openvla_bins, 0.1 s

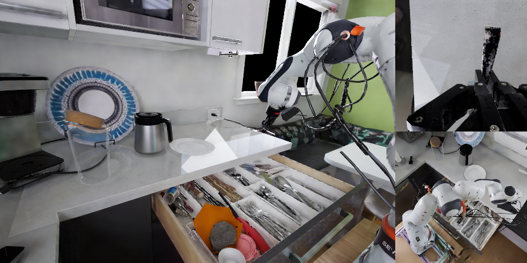R 394 -5 1120, -14 78 61, -72 35 -61, 10. Camera 378, 4 -95 -30

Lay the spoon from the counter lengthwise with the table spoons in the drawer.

127 130 121 126 129 128 1
